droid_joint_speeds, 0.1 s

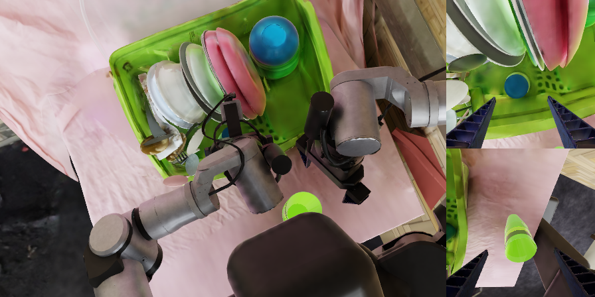R joints -102 -92 81 -136 -117 80 49, 193 -214 251, -18 0 -98, -95 -27 18, 100. L joints -71 13 -58 -100 35 99 16, 371 -101 149, 47 -14 -87, -25 -97 3, 79. Camera 134 48 1278, 20 -10 -97, -44 -90 0

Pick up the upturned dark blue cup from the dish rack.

[0.00, 0.00, 0.00, 0.00, 0.00, 0.00, 0.00, 0.03, -0.07, -0.03, -0.05, 0.08, 0.05, 0.04, -0.19, 0.24]
